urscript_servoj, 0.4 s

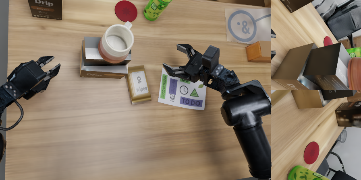R joints 14 -24 11 -115 5 28 35, 414 -137 93, 59 60 -55, 76 -64 12, 80. L joints 28 41 0 -110 8 7 -32, 377 252 92, 63 -59 -51, -75 -63 -20, 21. Camera 180 213 762, 16 -30 -94, -7 -95 29
servoj([0.2491, -0.4152, 0.1976, -2.0002, 0.0931, 0.4833, 0.6135]) # right
rq_move(65) # right
servoj([0.4827, 0.7092, -0.0056, -1.9165, 0.1467, 0.1142, -0.5615]) # left
rq_move(206) # left

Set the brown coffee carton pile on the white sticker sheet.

servoj([0.1391, -0.4519, 0.3416, -1.8978, 0.1399, 0.3635, 0.7102]) # right
rq_move(82) # right
servoj([0.2220, 0.7539, -0.1460, -1.6082, 0.0801, -0.1869, -0.7719]) # left
rq_move(248) # left
